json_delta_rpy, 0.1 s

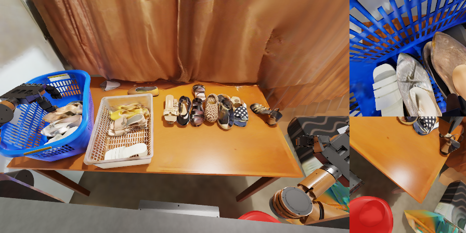R 450 -541 252, 56 2 -83, -2 100 2, 150, tips -94 -46 167, -184 -207 115, -161 -231 111, -37 -90 43, -19 -109 35. L 640 759 168, -5 -19 -98, 74 65 -16, 101, tips -94 62 158, -140 168 148, -116 189 146, -37 90 43, -18 109 35. Base. Head 4 50. Camera 95 3 797, 64 6 -77, 8 -100 -1

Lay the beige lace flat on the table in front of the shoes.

{"left": {"position": {"x": -0.7, "y": -0.7, "z": -6.1}}}
